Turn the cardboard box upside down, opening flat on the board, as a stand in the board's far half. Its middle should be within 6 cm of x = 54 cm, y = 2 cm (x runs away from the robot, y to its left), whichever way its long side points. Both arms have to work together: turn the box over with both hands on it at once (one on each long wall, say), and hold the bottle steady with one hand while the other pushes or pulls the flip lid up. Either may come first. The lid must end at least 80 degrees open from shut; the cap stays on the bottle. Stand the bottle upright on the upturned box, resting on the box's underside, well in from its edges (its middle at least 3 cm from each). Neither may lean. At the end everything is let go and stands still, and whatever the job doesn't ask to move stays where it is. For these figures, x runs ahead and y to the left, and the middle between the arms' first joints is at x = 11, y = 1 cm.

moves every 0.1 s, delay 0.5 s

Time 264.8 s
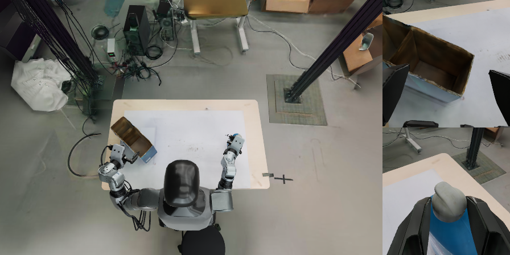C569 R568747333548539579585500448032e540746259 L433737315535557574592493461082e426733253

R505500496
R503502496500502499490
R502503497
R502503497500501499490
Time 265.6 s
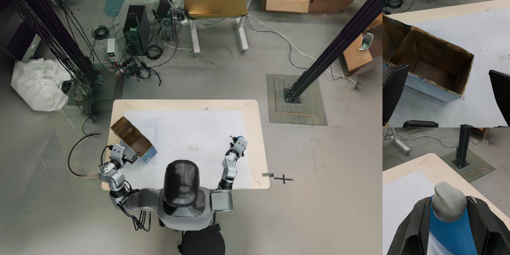C569 R573747330555539574580500441032e540746258 L433737315535557574592493461082e426733253

R503504497
R502503498500501498490
R502504497
R502503498500501499490
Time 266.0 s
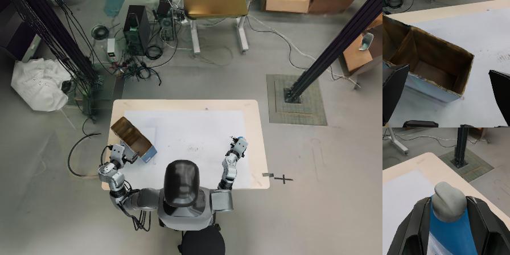C569 R574748329556539573579500439032e539746257 L433737315535557574592493461082e426733253

R500502499
hold
R499502499
R499502499
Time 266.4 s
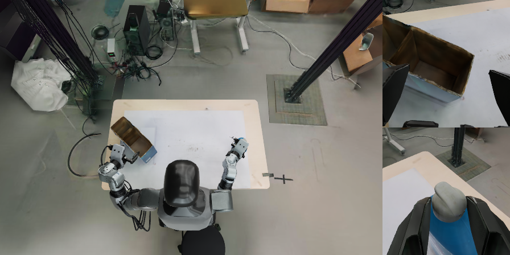C569 R575749328558539572578500437032e539746257 L433737315535557574592493461082e426733253

R499502499
R498502500
hold
hold
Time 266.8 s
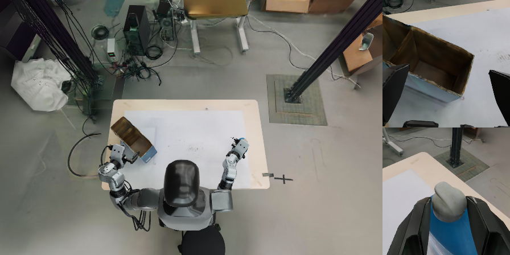C569 R576750328559538571577500436032e539746256 L433737315535557574592493461082e426733253

L501502500500501501500e500500499
L503507501498505503500e499499497
L507514502497510506500e498497495
L511520503496514507500e497495492
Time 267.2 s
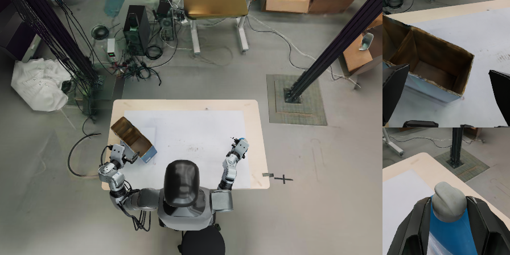C569 R576750328559538571577500437032e539746256 L433737315535557574592493461082e426733253

L516523504498517507500e496494490
L521522505500519505500e496493490
L525520506503518501500e496493490
L526516506505516498500e496492490
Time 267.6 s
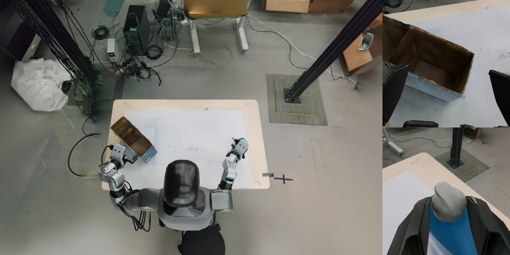C569 R575750328559538572577500437032e539746256 L434739314536559572591495458082e426733252

L525512506506512494500e497493491
L522507505506508492500e497493492
L517503505506504492500e498495494
L511500503504502494500e498496496
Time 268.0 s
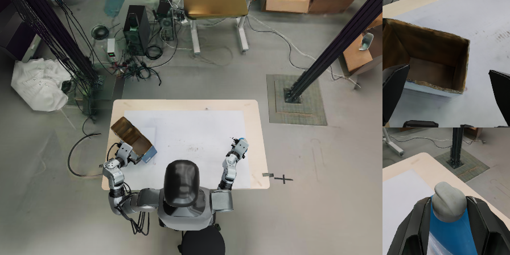C569 R575750328559538572577499437032e539746256 L439747315544565562582500442082e425731248

L506498503503501497500e499498499
L502498502
hold
hold
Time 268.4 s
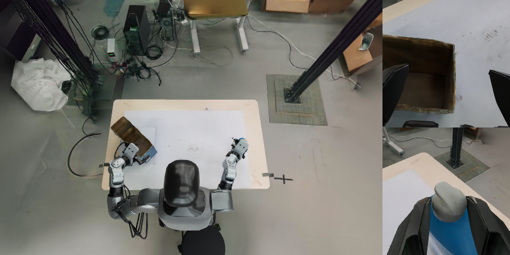C569 R575750328559538572577499437032e539746256 L446752316555559559574499432082e424729245

hold
hold
hold
hold
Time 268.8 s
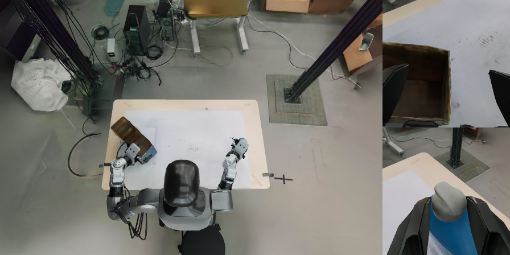C569 R575750328559538572577499437032e539746256 L448753317558556560573498432082e423728244

R500500500500500500540 L501504501500500500460
R500500500500500500540 L502509502500500500460
R499495498501501499540 L503514503500500500468
R498486499503501499525 L503515503500499500487
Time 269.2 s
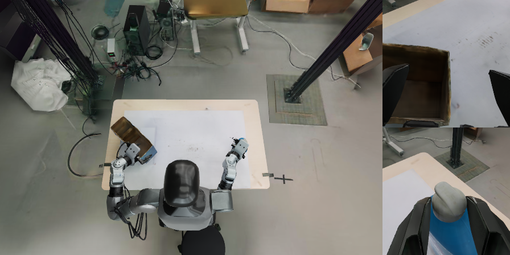C569 R575750328559538572577499437032e539746256 L448752317558555560573498431082e423728244

R496484497503500499510 L503513503500499500495
R495485496 L502511503
R494484497 L502509502
R496487497 L502508502
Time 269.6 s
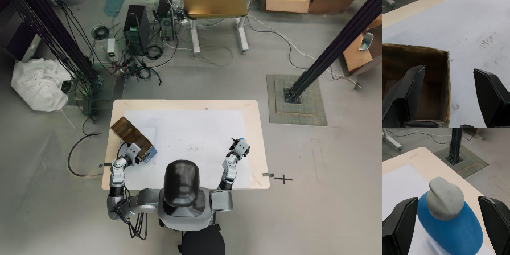C569 R575752327559540570577498437065e539746256 L449754317558555560573498431045e424729244

R497487497 L502507502
R497488498 L502506502
R497488498 L502506501
R497489498 L502506501
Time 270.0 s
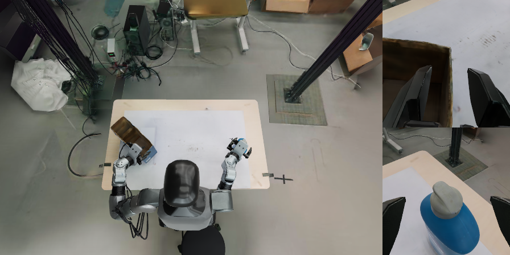C569 R574748326559539571578498437082e538746256 L450757318558555561573498432036e425730245

R497489499 L502505501
R497490499 L502504502
R498491500 L502503501
R499492500 L502503501
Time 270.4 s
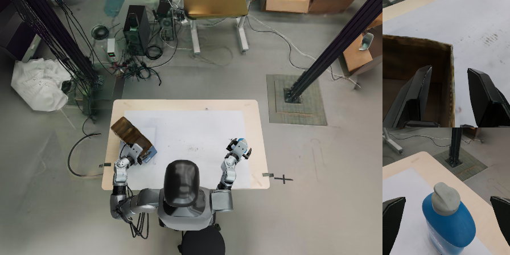C569 R573745324559539571578497437082e538746256 L450760319558555560573497432036e425731245

R498492500e506499502 L502504501
R498492499e506499501 L502504501
R497492500 L502504501
R498492499 L502503501
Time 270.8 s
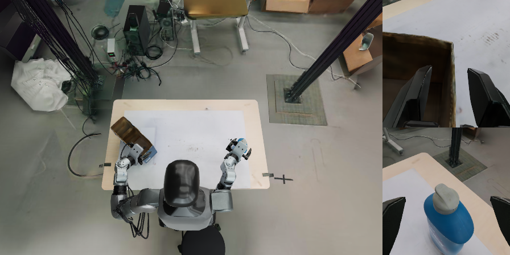C569 R572743323559539571578497437082e537746257 L450761319558555561573498432036e426732245

R499492499 L502504501
R498491500 L502504501
R498492500 L502504501
R498492499e506499502 L503503501
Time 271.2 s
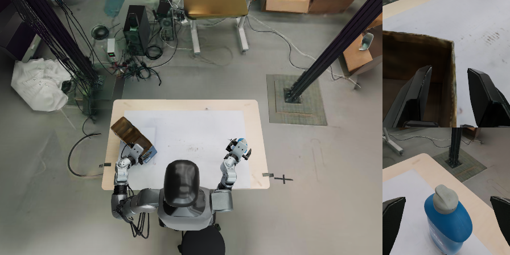C569 R571742323559539571578497437082e538746257 L450762319558555561573497432036e426732245

R498493499e508499501 L503503501
R498494501 L502502501
R499496501 L502501501
R501496501
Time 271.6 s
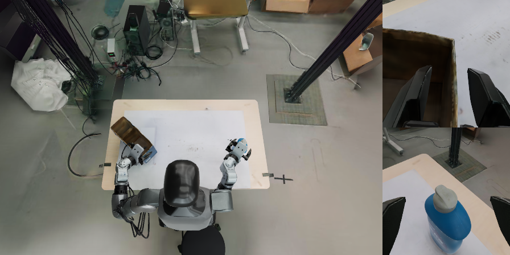C569 R571740322559539571578497437082e538746258 L450763319558555561573497432036e426733245

R501496501 L502500501
R501496501
R501496501
R500497501
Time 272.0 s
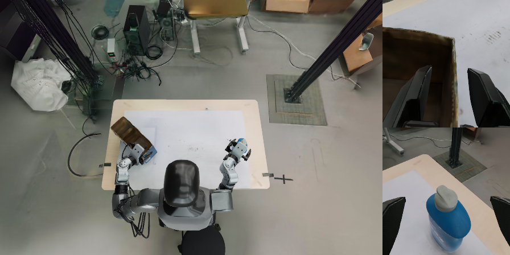C569 R570739321559539571578497437082e540746258 L451764320558555561574498432036e426733246

R500498501
hold
hold
hold
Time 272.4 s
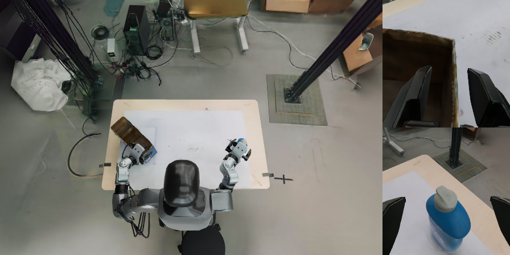C569 R570739321559538571578498437082e540746258 L451764320558555561573498432036e426733246

L500500500500500500464
L500500500500500500464
L500500499500500500478
hold
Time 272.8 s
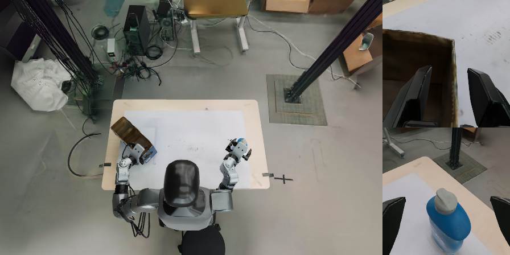C569 R570739321559538571577499437082e540746258 L451764320558555561573498432036e426733246

hold
hold
hold
hold
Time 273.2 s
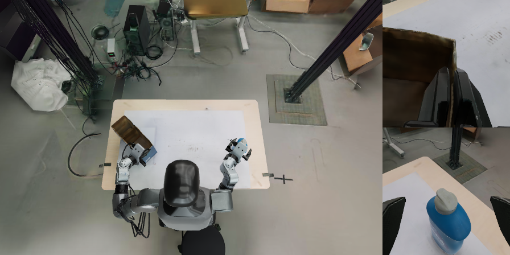C569 R570738322559538571577499437082e540746258 L451764320557555561574499432003e426733246

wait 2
R498498506500497497500 L504501497500501500497
R496496511501493494500 L507501495501502501497
R494496516502490492500 L510501493501503501497
R495499512502492493500 L509500494501503501497
R494498513502492493500 L509500494501504501497
R494497514502491493500 L510500494501504501497
R494496515503490491500e521493493 L511500493502505501497
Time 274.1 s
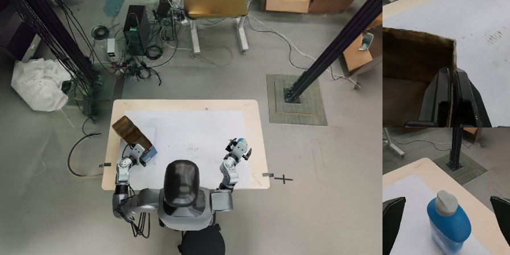C569 R570738323558536573579497438082e541746258 L451764320557555561573499432003e427733245

R497498511502493493500e517493493 L510500494502504501497
R495498511502492493500 L510499494502504501497
R493498513503491493500 L511499494502504501497
R494497514503490491500 L512499493502505501497
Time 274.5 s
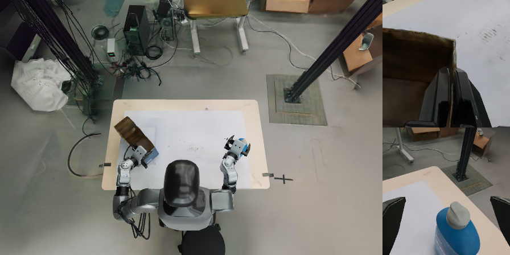C569 R568736327553528580585492448082e546744255 L454764317559555559571500430003e427733244

R497498509502494493500 L509499496502503501497
R496497509502494493500 L509499495501504501497
R495497509503492492500 L510499494501504500497
R494496512503490490500 L511499493501505501497
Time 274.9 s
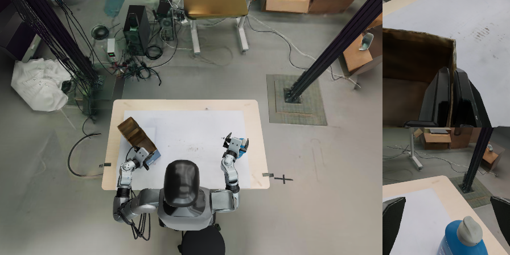C569 R565735332545522587589485457082e552742254 L457764315561555557568501427003e427733242

R492497511504490489500 L513499493502505501497
R491497511504490488500 L514499492502505500497
R491496510504490489500 L513499493502505500497
R491497508504489489500 L513499493501505500497
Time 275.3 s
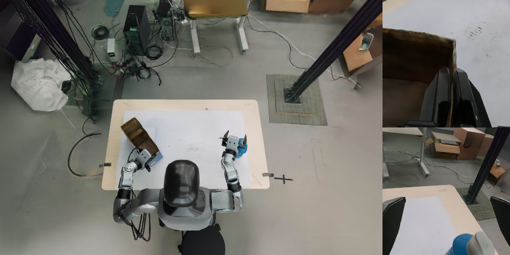C569 R562735336537515592592479467082e556740254 L460764312563555555565501424003e428733241

R489497507505489489500 L514499492501506500497
R490497506505490489500 L512499492501505501497
R489498505504490489500 L512499493502505501497
R488499504504489488500 L513499492502506501497
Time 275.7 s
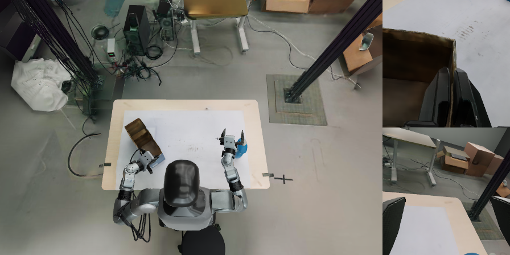C569 R558734340525508597592469479082e560738253 L464764309566555552561502421003e428732239

R488498503504490489500 L513499493502505500497
R488499501504490489500 L513499492501505500497
R488500500505490489500 L513499492501505500497
R488500500505489489500 L513499492501506500497
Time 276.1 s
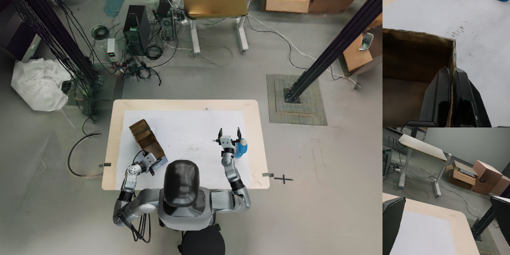C569 R553735342511501599590459490082e562736253 L468764306569555548556501417003e428732238

R487502498504489489500 L512499493502506501497
R487502497504490489500 L513499493502506501497
R487502497504490489500 L513499492502505500497
R493501498503493492500 L510499494501504500497
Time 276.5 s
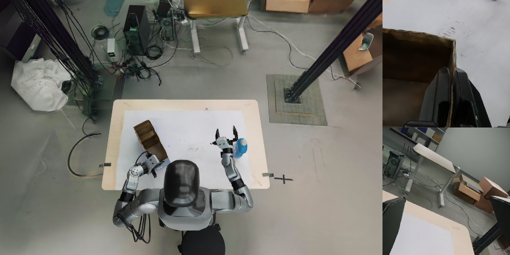C569 R547735343497497600585448500082e564735253 L472764303571554544552502414003e428732238

R493500498504493492500 L509499495501504500497
R491501497504493492500 L511499494501504500497
R489503496504491491500 L512499493501505500497
R492502497504493492500 L510499495501504500497
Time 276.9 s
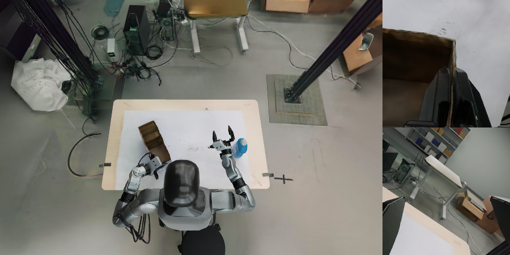C569 R541737341483493598578438510082e566733254 L475764300574555540546502411003e428731238

R493503497504493492500 L510499495502504500497
R492504497504492491500 L511499494502505500497
R491505496504490490500 L513499493501505500497
R495503498504493492500 L510499494501504500497
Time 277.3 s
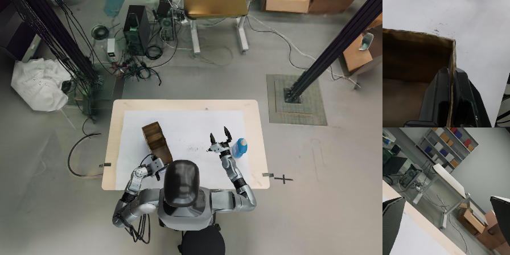C569 R537739340472492596571431515082e566732254 L478764298575555537543502410003e428731237

R496505497504493492500 L510499494501504500497e496496504
R496507497504492492500 L511499494502505500498e495496505
R494509496504490490500 L514499492501506500497
R498505498503494493500 L511499494500504499497
